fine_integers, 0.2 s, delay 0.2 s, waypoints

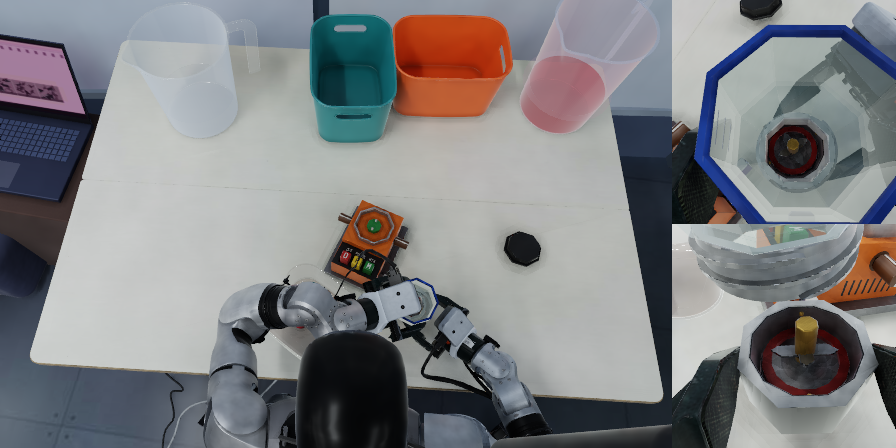R 232 -134 68, 63 71 -31, 77 -62 13, 64. L 218 -108 163, 36 -76 -55, -93 -34 -15, 69. Camera -16 21 990, 41 1 -91, 5 -100 1
23208,-13353,6775,-19919,-10634,-15315,6398,21819,-10760,16316,19378,-14770,11708,6911

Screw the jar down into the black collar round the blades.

23188,-12318,8419,-19380,-10982,-15905,4834,22564,-10821,15053,19470,-14500,11988,5260
